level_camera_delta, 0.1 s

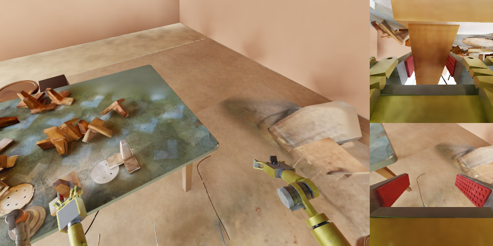R 412 810 492, 0 70 72, 100 -1 0, 83. L -554 802 343, -61 17 78, -74 25 -63, 47. Base. Camera 915, 0 72 69, 100 0 0

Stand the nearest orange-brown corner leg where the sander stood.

R500500500500500500500 L500510499498502510456 B500500500
